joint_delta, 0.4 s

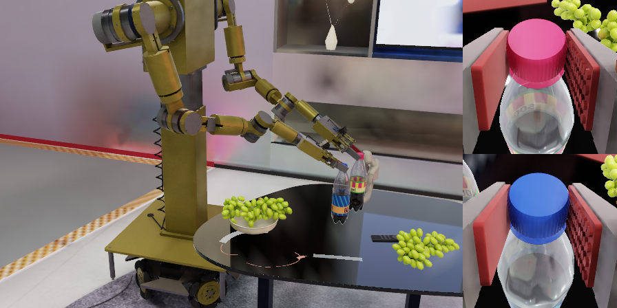R joints -78 103 -150 59 -50 -37 -112, 613 5 266, 77 34 -54, 41 -91 0, 29. L joints -100 -92 139 -70 44 36 -63, 660 146 267, 81 -23 -54, -27 -96 0, 29. Torso joints 130. Base. Camera 732 -1735 934, -28 90 -34, 96 30 0

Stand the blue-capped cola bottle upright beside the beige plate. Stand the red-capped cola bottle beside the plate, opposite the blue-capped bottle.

R344400498740474439423471 L627566543321539552520471 B500500500
